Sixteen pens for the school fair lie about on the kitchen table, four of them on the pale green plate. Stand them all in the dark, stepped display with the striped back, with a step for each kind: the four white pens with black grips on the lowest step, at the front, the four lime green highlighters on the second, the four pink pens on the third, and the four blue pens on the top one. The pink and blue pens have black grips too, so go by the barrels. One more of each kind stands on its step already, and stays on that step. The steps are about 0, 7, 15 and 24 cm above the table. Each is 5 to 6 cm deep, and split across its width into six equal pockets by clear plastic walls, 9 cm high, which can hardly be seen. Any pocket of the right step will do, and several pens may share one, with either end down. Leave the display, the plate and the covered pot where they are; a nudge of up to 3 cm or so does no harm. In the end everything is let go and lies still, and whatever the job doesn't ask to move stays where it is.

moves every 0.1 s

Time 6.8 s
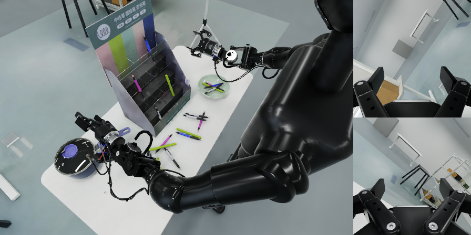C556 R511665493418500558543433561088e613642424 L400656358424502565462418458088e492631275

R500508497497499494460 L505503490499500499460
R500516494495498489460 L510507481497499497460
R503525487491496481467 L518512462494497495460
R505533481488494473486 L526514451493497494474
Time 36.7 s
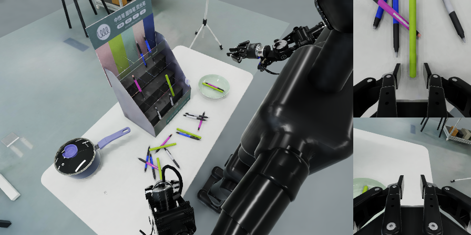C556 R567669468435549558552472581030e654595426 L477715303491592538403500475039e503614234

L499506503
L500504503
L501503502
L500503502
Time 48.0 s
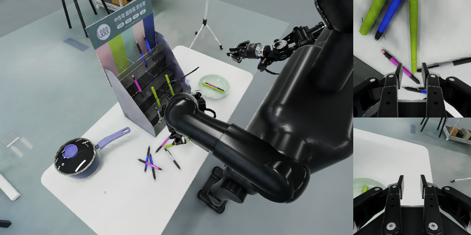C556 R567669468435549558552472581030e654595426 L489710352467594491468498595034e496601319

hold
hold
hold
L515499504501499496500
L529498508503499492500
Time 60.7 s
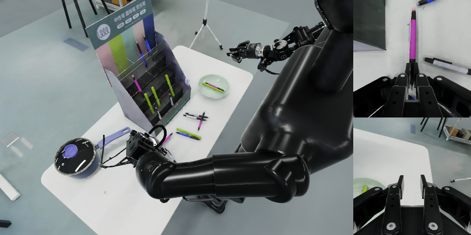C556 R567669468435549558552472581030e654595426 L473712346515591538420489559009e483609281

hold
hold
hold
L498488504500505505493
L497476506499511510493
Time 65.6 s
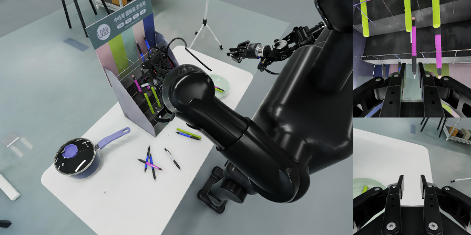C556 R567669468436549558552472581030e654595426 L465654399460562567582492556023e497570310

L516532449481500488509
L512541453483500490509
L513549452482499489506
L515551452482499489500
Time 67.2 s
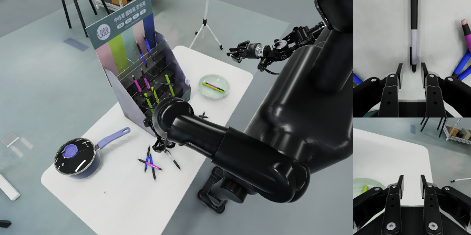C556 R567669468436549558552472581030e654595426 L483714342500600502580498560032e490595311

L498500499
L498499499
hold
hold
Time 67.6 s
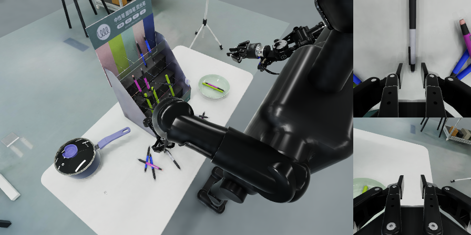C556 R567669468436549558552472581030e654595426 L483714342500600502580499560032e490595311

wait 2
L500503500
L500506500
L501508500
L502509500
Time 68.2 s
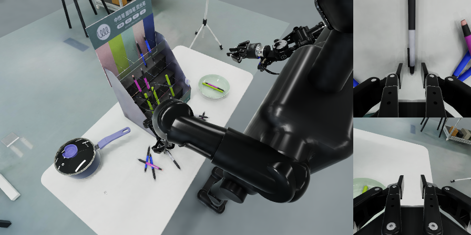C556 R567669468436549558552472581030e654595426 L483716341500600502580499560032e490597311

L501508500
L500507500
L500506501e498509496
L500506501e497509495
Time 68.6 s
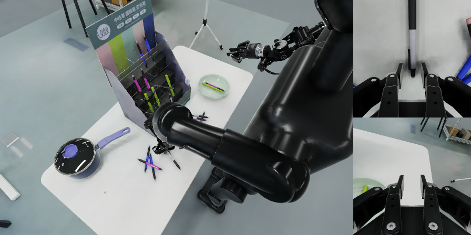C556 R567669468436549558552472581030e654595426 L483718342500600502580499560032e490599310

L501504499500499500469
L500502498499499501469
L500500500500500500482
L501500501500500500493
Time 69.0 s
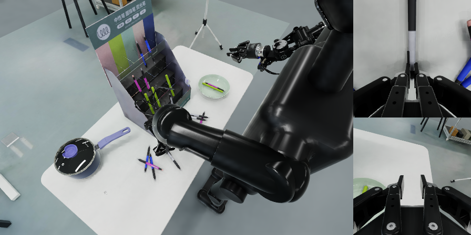C556 R567669468436549558552472581030e654595426 L483719341499600501580500560009e490600310

L500500501500500500493
L500500501500500500493
L500496501
L501493501
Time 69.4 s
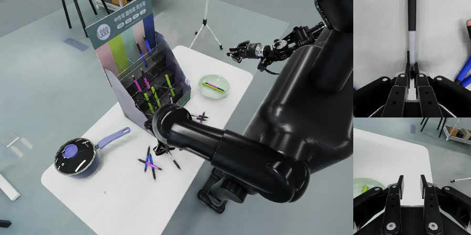C556 R567669468436549558552472581030e654595426 L483718341499600501580500560009e490600310

L500491501
L499490500
L499490500
L499490500e496494492
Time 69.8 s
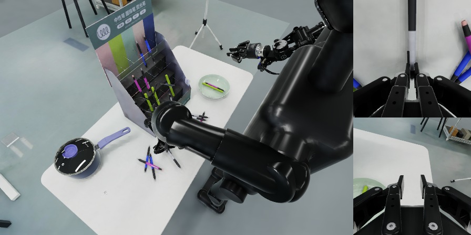C556 R567669468436549558552472581030e654595426 L483715341499600501580500560009e489597309

L499494500e496498493
L498498499
hold
hold
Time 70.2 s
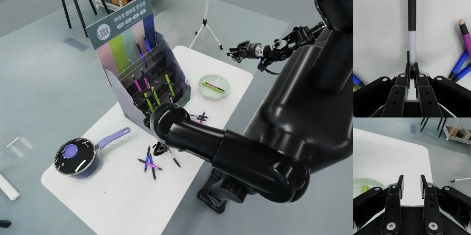C556 R567669468436549558552472581030e654595426 L483713342499600501580500560009e488595307

hold
L498490506506501502493
L497480513512503505493
L493466528521503510493
L492458540527504513493
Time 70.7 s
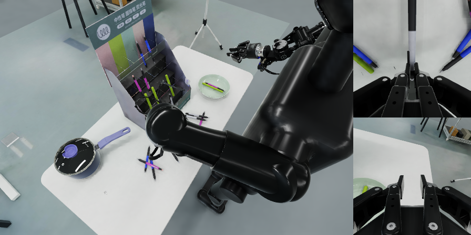C556 R567669468436549558552472581030e654595426 L481704351489596525583495556009e487589301

L493454543528504513493
L494453543528504513493
L496452542528503514493
L498452540528503514493
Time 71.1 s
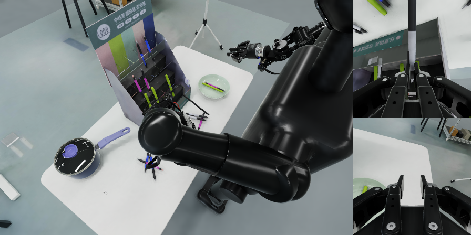C556 R567669468436549558552472581030e654595426 L478684370473573563588491547009e485585295

L501453538527503513493
L501453536527502513493
L503457534527502514493
L506461531526503514493e496536501
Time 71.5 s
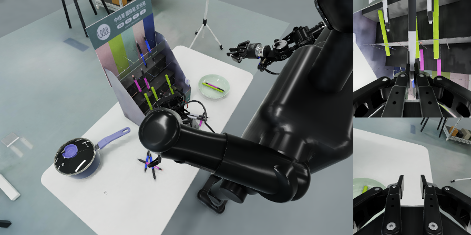C556 R567669468436549558552472581030e654595426 L477664385464538585591492541009e485587297

L507476525523502513493e493557487
L499491516520497510493
L499508506514496507493
L493520495510493504493e520575470
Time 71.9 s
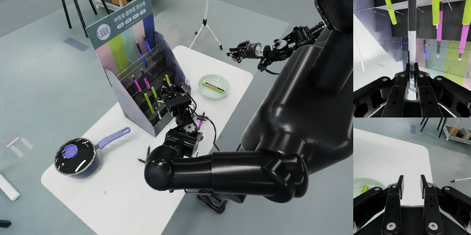C556 R567669468436549558552472581030e654595426 L480653396463499593593498537009e486618287

L497535493503496500493e519548487
L502541497498499497493
L502544498496499494493
L504548499495500492493e517526498
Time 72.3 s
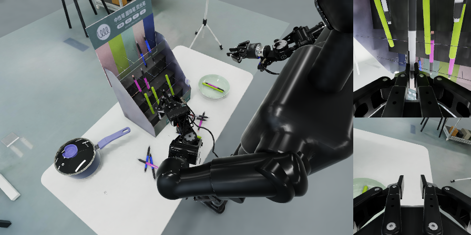C556 R567669468436549558552472581030e654595426 L480670394461503592592495539009e492632284

L504543500495500493493e518526495
L502538498495499494493
L503526499497500495493
L502518500498500497493
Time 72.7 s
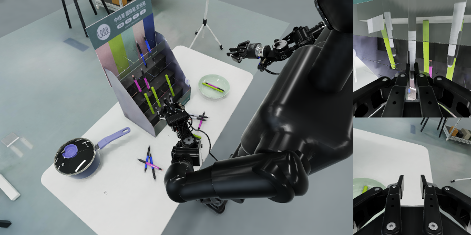C556 R567669468436549558552472581030e654595426 L480683394461511591591491540009e497639283

L501509500e509510495
L501503500e507508494
L501503499
hold
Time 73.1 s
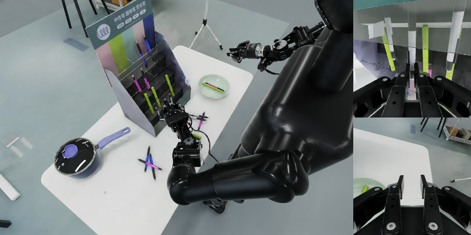C556 R567669468436549558552472581030e654595426 L480684394461512591591490540009e499641282

hold
hold
L500500500500500499516
L500500500500500499516
L500500500500500500512
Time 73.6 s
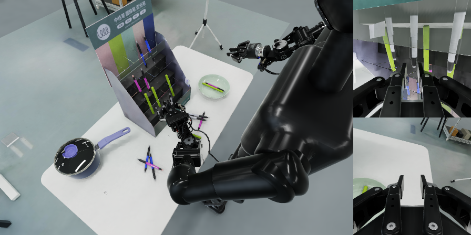C556 R567669468436549558552472581030e654595426 L481684394461512591591490540022e499641282

hold
hold
hold
hold
L503491491
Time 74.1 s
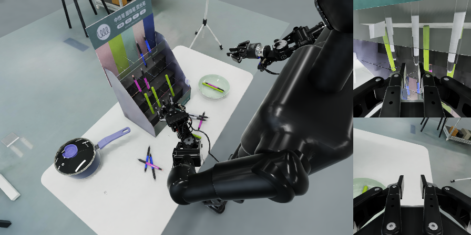C556 R567669468436549558552472581030e654595426 L481684393461512591591489540023e498640281

L507482483
L500493461493496491500
L492506443486491481500e493482447
L484516435483489480507e498481447
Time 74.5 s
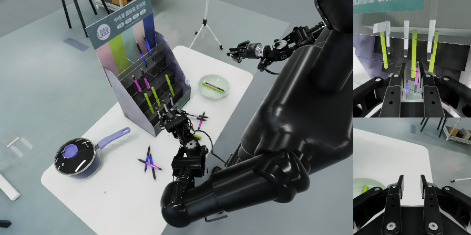C556 R567669468436549558552472581030e654595426 L481683377458531585585480549024e495634267

L483524435483489482507
L484527435482488483500
L485525436483487484500
L488524435483486485500
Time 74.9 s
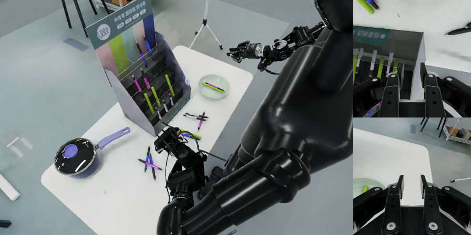C556 R567669468436549558552472581030e654595426 L475695350457562565567474569029e494625253

L490524435482486485500
L493524436482485485500
L493525437481484485500
L496523456485488487500
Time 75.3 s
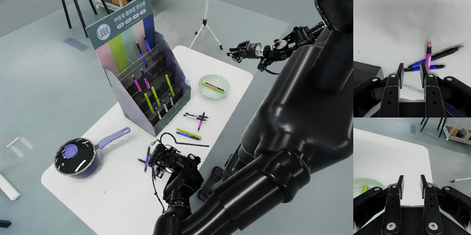C556 R567669468436549558552472581030e654595426 L475707324465587535544482588029e493617249

L489514478490491494500
L494506494496496498500e490490514
L496499503
L497498504
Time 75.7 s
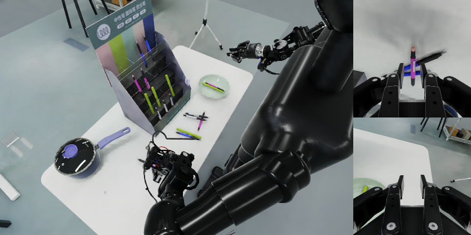C556 R567669468436549558552472581030e654595426 L473710320466590528538486591029e489612253

hold
hold
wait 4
L500503501
L500507501
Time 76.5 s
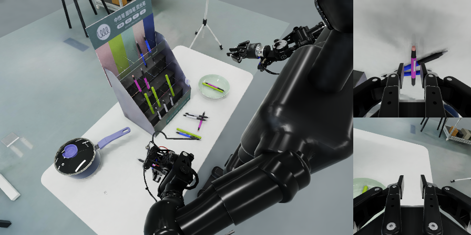C556 R567669468436549558552472581030e654595426 L472711320466590528539486591029e489613254

L501510501
L502510501e495499511
L502509501e494497512
L499505503
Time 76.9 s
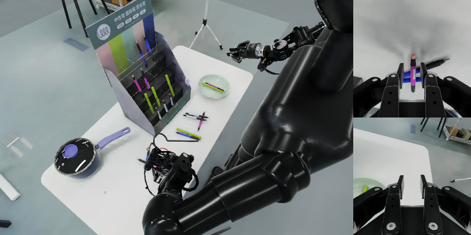C556 R567669468436549558552472581030e654595426 L473715320466590528539486591029e488613257

L499505502
L501506501
L501505500e496497509
L501503500500500499471e496495508
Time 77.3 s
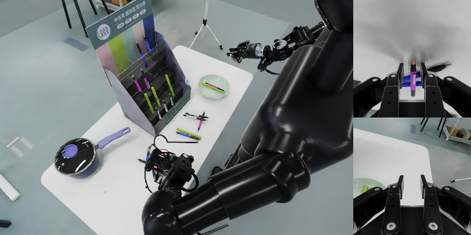C556 R567669468436549558552472581030e654595426 L473717320466590528539486591023e487613259

L498499502500500500471
L499499501500499500484
L501500500500499500492
L501500500500500500492
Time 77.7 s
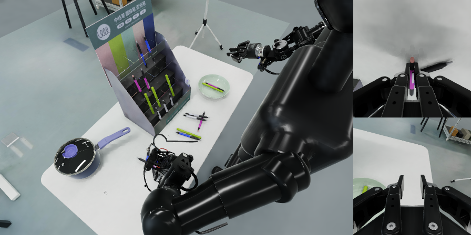C556 R567669468436549558552472581030e654595426 L473717321466590528538486591009e487613260

L501500500500500499492
L500497499
L499493499
L499490498
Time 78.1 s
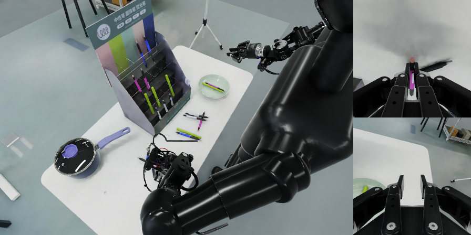C556 R567669468436549558552472581030e654595426 L473715321467590528538486591009e487611260

L499490499e496487503
L498490498e495485505
L496489501
L497493501
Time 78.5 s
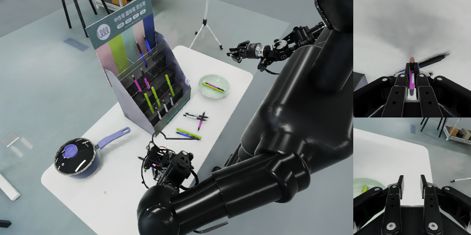C556 R567669468436549558552472581030e654595426 L473711321467590528538486591009e486607260

L499498499
hold
hold
L499500498
hold
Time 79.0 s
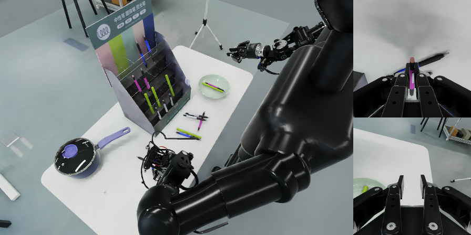C556 R567669468436549558552472581030e654595426 L473711321466590528538486591009e486607260

hold
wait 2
L501489505503495496492
L502478509506490493492
L500461524512484489492
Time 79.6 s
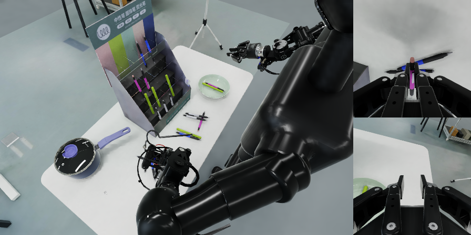C556 R567669468436549558552472581030e654595426 L474705323472591530526477594009e486604258

L502452533515479485492
L500447542517478485492e499476500
L502449544516479485492e497478506
L499447548516481486492
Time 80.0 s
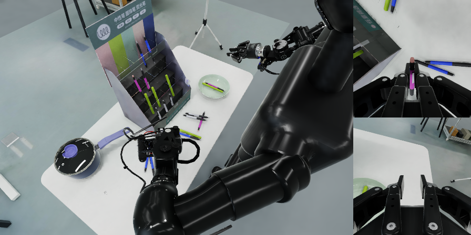C556 R567669468436549558552472581030e654595426 L477685340483589543486454588009e486596258

L501448549516481485492
L501451546515480485492
L503451547515481485492e496490514
L502452548515482484492e495489517
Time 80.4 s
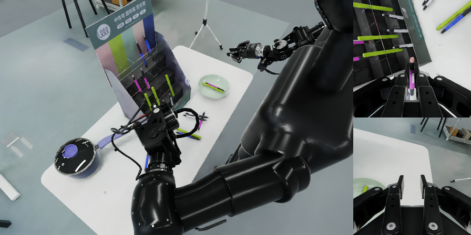C556 R567669468436549558552472581030e654595426 L478664360489581558449446567009e485594262

L499450549515483485492
L497452550515482485492
L496455551515482484492
L493459553515483483492
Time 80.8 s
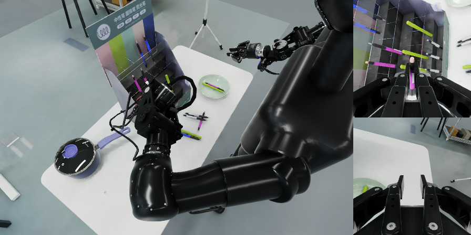C556 R567669468436549558552472581030e654595426 L476643380489569572422450536009e483594271

L491463554515483483492e496504534
L489467555515482482492e498503537
L488466556515482483492
L488469556516481482492
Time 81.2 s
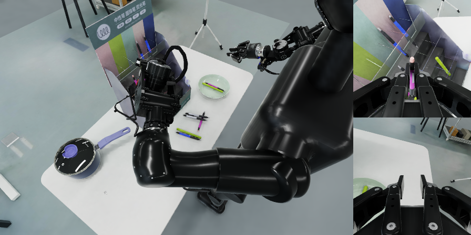C556 R567669468436549558552472581030e654595426 L469628403483554583405469501009e482597286

L489475556516481481492
L492490546513483482492e509508541
L496499537510485484492e510504534
L495503523507487489492
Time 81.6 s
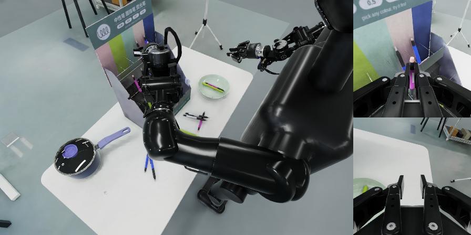C556 R567669468436549558552472581030e654595426 L463623419473544586404494472009e486602300

L499507516506491490492
L502523507502496493492
L503532501499499497493
L504543498496500496492e502508501
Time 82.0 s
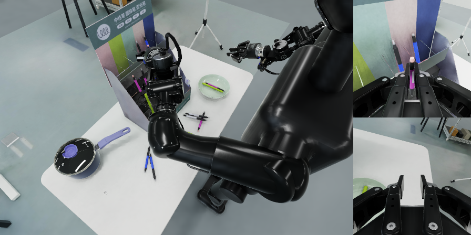C556 R567669468436549558552472581030e654595426 L464632422471544585406503467009e487608304

L504549498494500493492e503508503
L502542498495500493492
L503534499496500494492
L503526499497500496492
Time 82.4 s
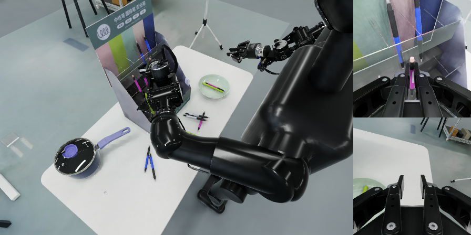C556 R567669468436549558552472581030e654595426 L464647421475551582406509466009e489611305

L504519500497500497492
L503511500
L502505501
L501502501
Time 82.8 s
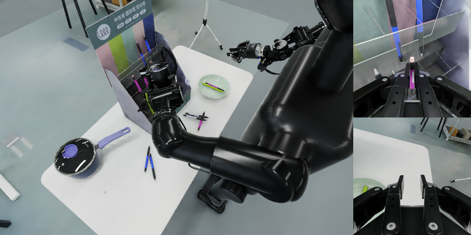C556 R567669468436549558552472581030e654595426 L464651421476553581407510466009e489612306

L502502500
L502501500
hold
hold
hold
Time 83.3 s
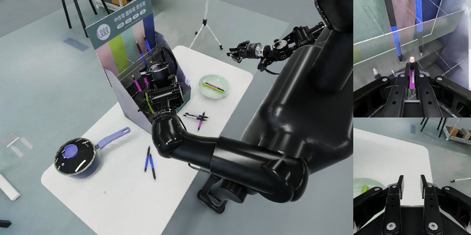C556 R567669468436549558552472581030e654595426 L465651421476554581407510466009e489612306

L500501500500500499516
L500501500500500499516
L500500500500500500512
hold
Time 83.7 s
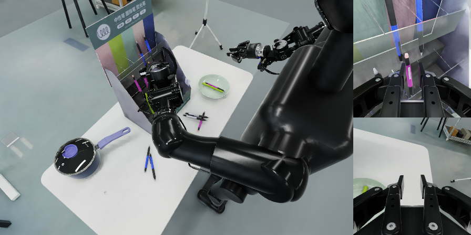C556 R567669468436549558552472581030e654595426 L465651421476554581407511466023e489612305

hold
hold
hold
L503491491
L506482482
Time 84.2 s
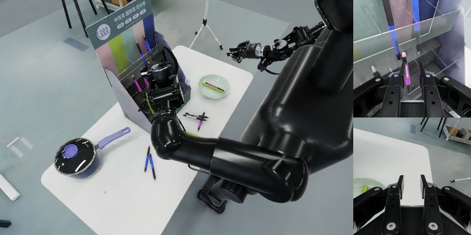C556 R567669468436549558552472581030e654595426 L467649419477554581407511466023e488611302

L501491459497502500500
L498505440492504499500
L491523432490502499509e487486446
L490531435491502499509e493486450
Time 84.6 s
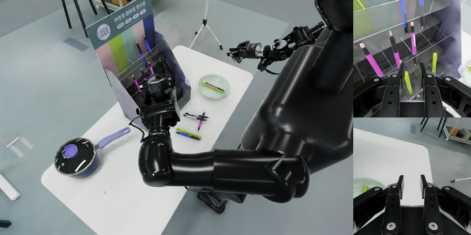C556 R567669468436549558552472581030e654595426 L468653397483562576405510471029e483608285

L491537436490501499505
L491537438490500499500
L495541438490501499500
L495541438490500499500
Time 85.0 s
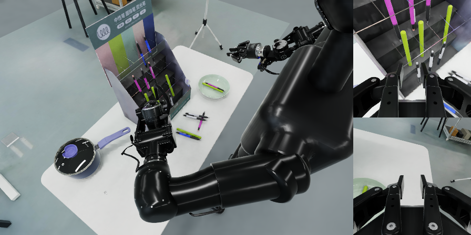C556 R567669468436549558552472581030e654595426 L466667376486571568404507472031e483606270

L496540438490499499500e506489468
L497539438490500499500e507488471
L497536439490500499500
L497537439491499499500
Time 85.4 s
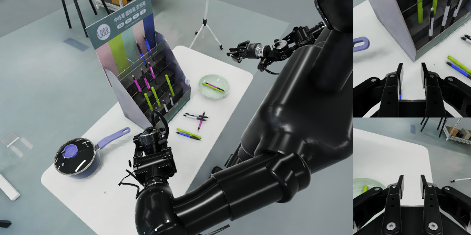C556 R567669468436549558552472581030e654595426 L466685348488582557404505472031e486603257

L500539438490500499500
L501540437489500499500
L501541440490499499500
L501544441489499499500
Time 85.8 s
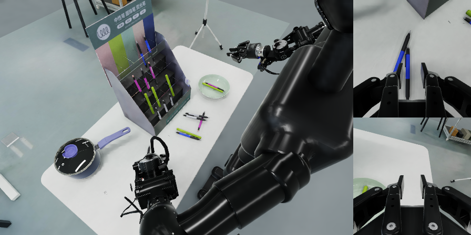C556 R567669468436549558552472581030e654595426 L467702324489589544404501473031e489603250

L501538458491500499500
L501531476494500499500
L502516492
L502506497
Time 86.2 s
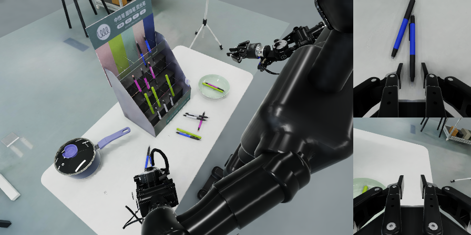C556 R567669468436549558552472581030e654595426 L467712315490592537404500472031e490606250

hold
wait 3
L500503500
L500507500
L501509499
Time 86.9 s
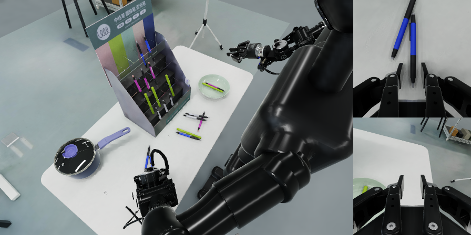C556 R567669468436549558552472581030e654595426 L467714315489592538404500472031e490607250

L501509499
L501507500
L501506500
L500506500
